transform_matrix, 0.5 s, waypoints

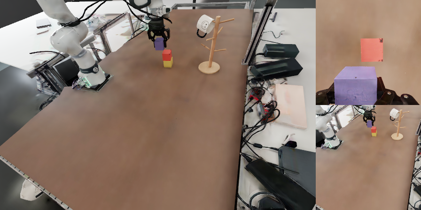R 424 292 188, -1 4 -100, 99 16 0, 49. Camera 841 -532 642, -35 55 -75, 90 41 -12
matrix: -0.164 0.987 -0.005 0.424 0.986 0.164 0.037 0.292 0.038 0.001 -0.999 0.188; gripper: 0.049

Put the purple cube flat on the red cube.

matrix: -0.195 0.981 -0.004 0.445 0.981 0.195 0.001 0.352 0.002 -0.004 -1.000 0.166; gripper: 0.009
